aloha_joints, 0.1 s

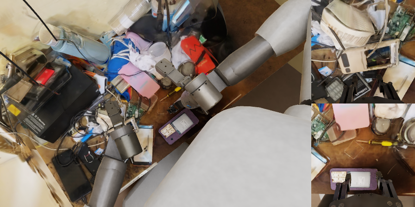R joints 51 66 -101 -129 120 2 -66, 251 -214 103, 25 -3 -97, -12 -99 0, 51. L joints -28 16 69 -93 -102 49 77, 311 -4 34, 20 -5 -98, -45 -89 -5, 41. Camera 133 38 940, 20 -23 -95, -76 -65 0
[-0.488, 0.274, 1.208, -1.621, -1.785, 0.862, 1.341, 0.56, 0.897, 1.155, -1.763, -2.259, 2.094, 0.037, -1.145, 0.70]

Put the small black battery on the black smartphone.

[-0.497, 0.271, 1.232, -1.583, -1.752, 0.851, 1.289, 0.56, 0.897, 1.155, -1.763, -2.259, 2.094, 0.037, -1.145, 0.69]
